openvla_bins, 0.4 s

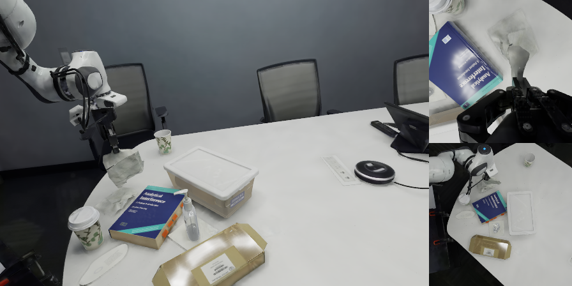R -365 24 939, 10 89 44, -48 -34 81, 9. Camera 636, -10 -89 -45

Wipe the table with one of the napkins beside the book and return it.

158 150 61 127 119 124 0
